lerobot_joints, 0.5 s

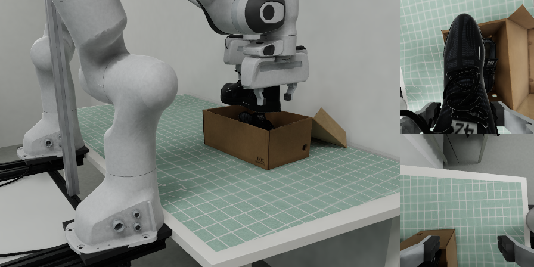R joints 13 -25 -22 -154 -12 130 137, 378 -354 251, 1 0 -100, -100 1 -1, 78. L joints -24 23 -15 -98 -2 120 -76, 508 -118 266, -9 -10 -99, 99 -11 -8, 66. Camera -307 -1040 454, 53 80 -30, 83 -55 0
{"right_j1.pos": 13.4, "right_j2.pos": -25.4, "right_j3.pos": -21.9, "right_j4.pos": -154.4, "right_j5.pos": -12.4, "right_j6.pos": 130.3, "right_j7.pos": 136.9, "right_grip.pos": 100, "left_j1.pos": -24.3, "left_j2.pos": 23.4, "left_j3.pos": -15.2, "left_j4.pos": -97.8, "left_j5.pos": -2.0, "left_j6.pos": 120.1, "left_j7.pos": -76.0, "left_grip.pos": 84}

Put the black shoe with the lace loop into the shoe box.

{"right_j1.pos": 13.5, "right_j2.pos": -25.2, "right_j3.pos": -21.8, "right_j4.pos": -154.0, "right_j5.pos": -12.3, "right_j6.pos": 129.9, "right_j7.pos": 136.8, "right_grip.pos": 100, "left_j1.pos": -24.8, "left_j2.pos": 24.7, "left_j3.pos": -15.0, "left_j4.pos": -96.9, "left_j5.pos": -1.4, "left_j6.pos": 120.5, "left_j7.pos": -76.1, "left_grip.pos": 33}
